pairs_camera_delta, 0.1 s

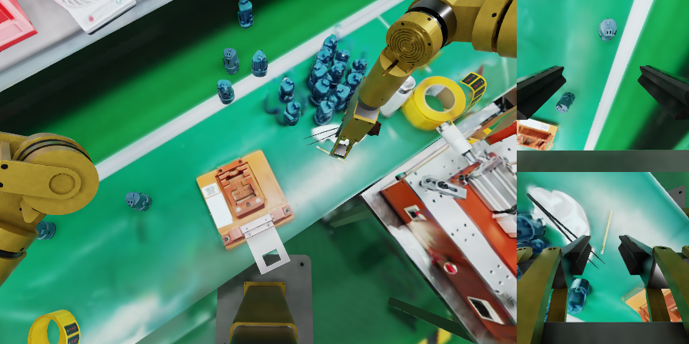R 193 -68 725, 1 25 97, -33 92 -23, 39. L -486 65 598, 1 24 97, -76 -62 16, 91. Camera 766, -2 -25 -97

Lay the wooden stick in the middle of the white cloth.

R: position x=-2 y=+6 z=+13 rotation rx=-0.2 ry=+0.1 rz=+0.4 grip=+1 | L: position x=+0 y=+0 z=+0
